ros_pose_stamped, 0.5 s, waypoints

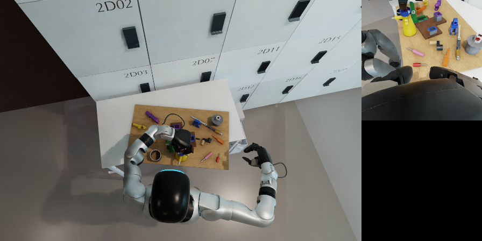R 238 -318 156, 15 81 -57, 97 -23 -8, 24, tips -27 70 135, -27 100 127, -55 42 57. L 235 -17 123, -48 6 -88, -22 -97 5, 24, tips 26 66 128, 31 99 126, 56 43 50. Camera -14 -21 1181, 36 2 -93, 8 -100 1
right_pose: {position: {x: 0.2376, y: -0.3180, z: 0.1562}, orientation: {x: -0.706, y: -0.536, z: -0.342, w: 0.313}}
right_gripper: {position: 0.0237}
right_thumb: {thumb_x: -0.0266, thumb_y: 0.0696, thumb_z: 0.1348}
right_index: {index_x: -0.0268, index_y: 0.0995, index_z: 0.1268}
right_middle: {middle_x: -0.0554, middle_y: 0.0418, middle_z: 0.0567}
left_pose: {position: {x: 0.2350, y: -0.0169, z: 0.1230}, orientation: {x: -0.962, y: 0.115, z: 0.249, w: 0.003}}
left_gripper: {position: 0.0237}
left_thumb: {thumb_x: 0.0260, thumb_y: 0.0656, thumb_z: 0.1278}
left_index: {index_x: 0.0308, index_y: 0.0987, index_z: 0.1265}
left_middle: {middle_x: 0.0563, middle_y: 0.0426, middle_z: 0.0500}

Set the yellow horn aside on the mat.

right_pose: {position: {x: 0.2374, y: -0.3181, z: 0.1561}, orientation: {x: -0.708, y: -0.533, z: -0.341, w: 0.314}}
right_gripper: {position: 0.0294}
right_thumb: {thumb_x: -0.0266, thumb_y: 0.0702, thumb_z: 0.1347}
right_index: {index_x: -0.0265, index_y: 0.0987, index_z: 0.1266}
left_pose: {position: {x: 0.2365, y: -0.0192, z: 0.1275}, orientation: {x: -0.962, y: 0.117, z: 0.245, w: -0.005}}
left_gripper: {position: 0.0305}
left_thumb: {thumb_x: 0.0260, thumb_y: 0.0658, thumb_z: 0.1278}
left_index: {index_x: 0.0307, index_y: 0.0986, index_z: 0.1264}
